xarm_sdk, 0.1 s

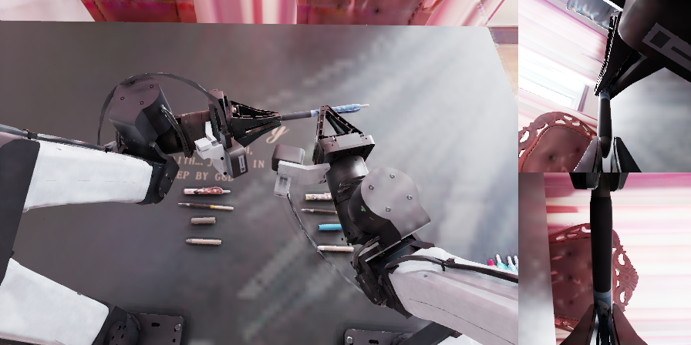R 333 -83 176, 97 26 -1, 1 1 100, 9. L 323 0 176, 22 -97 -1, -49 -10 -87, 9. Camera 59 -11 557, 41 6 -91, 7 -100 -3
right.set_servo_cartesian([333.1, -82.7, 175.9, 90.6, 0.6, 104.9])
right.set_gripper_position(80)
left.set_servo_cartesian([322.7, 0.2, 176.0, -90.6, -30.1, -166.8])
left.set_gripper_position(77)

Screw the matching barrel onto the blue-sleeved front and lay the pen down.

right.set_servo_cartesian([333.1, -80.1, 176.9, 90.4, -0.3, 105.4])
right.set_gripper_position(0)
left.set_servo_cartesian([322.8, -4.9, 175.9, -90.4, -5.0, -166.8])
left.set_gripper_position(0)
